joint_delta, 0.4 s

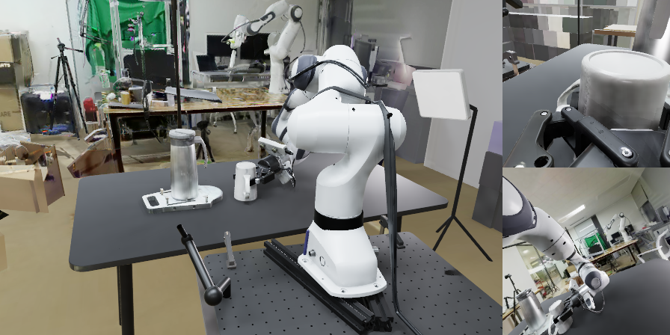R joints -19 62 11 -85 44 81 29, 501 127 72, -49 86 -14, 87 50 1, 79. Camera -774 403 587, 91 -22 -34, -23 -97 2

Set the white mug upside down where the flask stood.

R505497496492499511496499
